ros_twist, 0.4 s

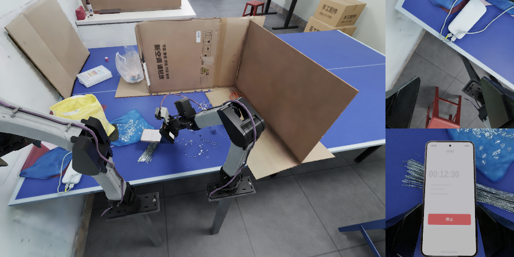R 287 58 104, 23 85 -48, 97 -23 6, 76. L 97 476 330, 45 31 -84, 57 -82 1, 87. Camera -306 14 793, 66 -12 -75, -18 -98 0

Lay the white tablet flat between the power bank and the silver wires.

right_twist: {linear: {x: -0.042, y: 0.140, z: -0.001}, angular: {x: 0.03, y: 0.02, z: 0.29}}
right_gripper: {position: 0.034}
left_twist: {linear: {x: 0.000, y: 0.000, z: 0.000}, angular: {x: 0.00, y: 0.00, z: 0.00}}
left_gripper: {position: 0.087}
